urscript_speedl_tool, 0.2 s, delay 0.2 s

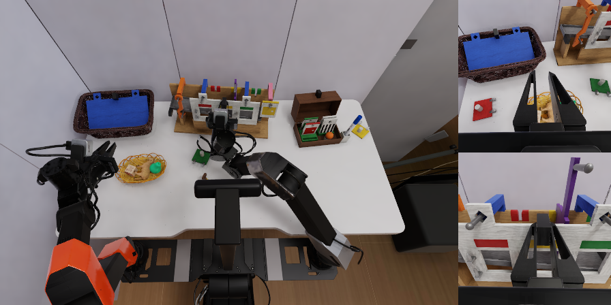R -16 652 568, 8 -15 99, 100 1 -8, 14. L -355 625 385, 15 26 95, 99 0 -15, 15. Camera 855, 0 87 50, 100 0 0

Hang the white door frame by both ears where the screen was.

speedl(in_tool([0.001, 0.001, 0.001, 0.00, 0.00, 0.00]), a=5) # right
rq_move(255) # right
speedl(in_tool([0.000, 0.000, 0.000, 0.00, 0.00, 0.00]), a=5) # left
rq_move(216) # left
